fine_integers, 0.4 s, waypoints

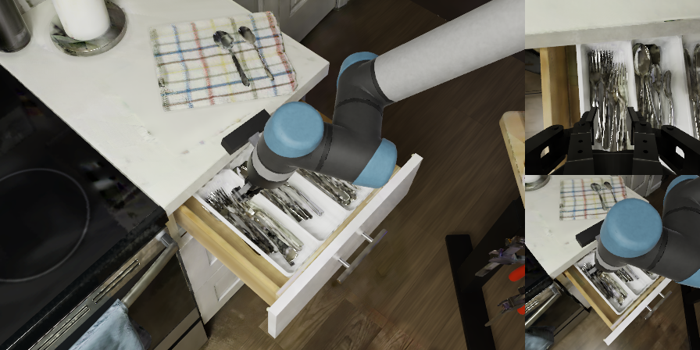R 726 -49 0, 21 -23 -95, -75 -66 0, 29. Camera 715 465 877, 0 -52 -85, -100 1 -1
72601,-4948,-3,27206,-12299,4319,2908

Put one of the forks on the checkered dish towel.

72358,-4639,-6506,27196,-12291,4317,2924
